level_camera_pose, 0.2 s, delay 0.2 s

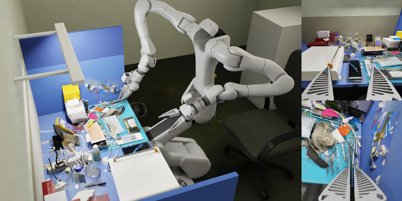R -200 1201 1782, -55 84 -3, -44 -25 86, 8. L 76 1066 1329, -86 39 -32, -34 1 94, 119. Camera 1228, 0 56 83, 100 0 0
R450800695445584497456475586008 L519767582414539468466501594119

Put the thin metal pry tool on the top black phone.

R451802696446584497456475586008
